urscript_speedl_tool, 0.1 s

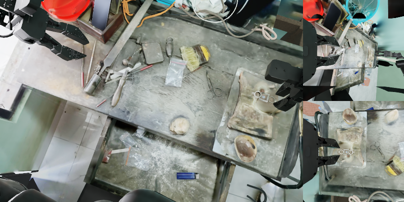R 415 766 186, 3 100 -1, 33 0 94, 31. L -202 655 310, 66 74 -9, -13 0 -99, 37. Camera 828, 0 97 23, 100 0 0

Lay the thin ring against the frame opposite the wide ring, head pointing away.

speedl(in_tool([0.048, -0.046, -0.154, 0.06, -0.32, 0.38]), a=5) # right
rq_move(151) # right
speedl(in_tool([0.000, 0.000, 0.000, 0.00, 0.00, 0.00]), a=5) # left
rq_move(165) # left
